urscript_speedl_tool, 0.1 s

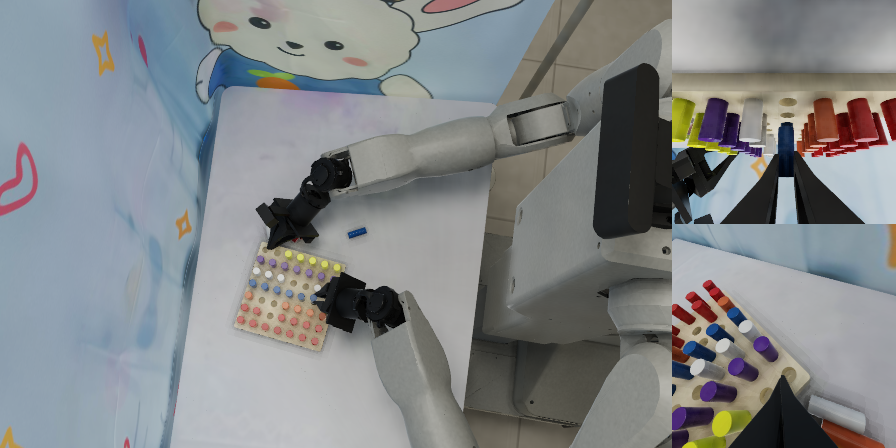R -133 1370 306, -60 57 -55, -53 23 82, 0. L -34 1336 186, -63 76 18, -29 -1 -96, 12. Camera 1399, 0 97 25, 100 0 0

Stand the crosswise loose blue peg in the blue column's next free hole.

speedl(in_tool([0.005, -0.001, -0.003, 0.00, 0.00, 0.00]), a=5) # right
rq_move(255) # right
speedl(in_tool([0.000, 0.000, 0.000, 0.00, 0.00, 0.00]), a=5) # left
rq_move(255) # left
